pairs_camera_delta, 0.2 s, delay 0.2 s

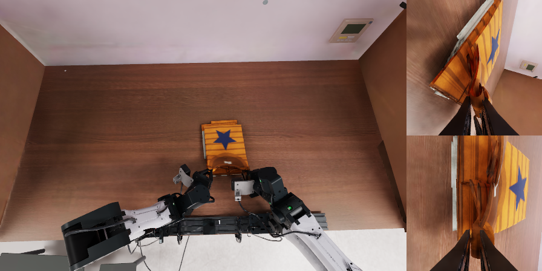R 162 146 840, -38 -29 88, -6 -94 -33, 11. L 25 139 830, 47 -50 73, 15 -76 -63, 11. Camera 901, 1 -36 -93

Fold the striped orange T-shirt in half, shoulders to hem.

R: position x=-3 y=-11 z=-9 rotation rx=+2.1 ry=-1.3 rz=+0.2 grip=-11 | L: position x=+0 y=+0 z=+0 rotation rx=-0.1 ry=+0.0 rz=+0.1 grip=-11
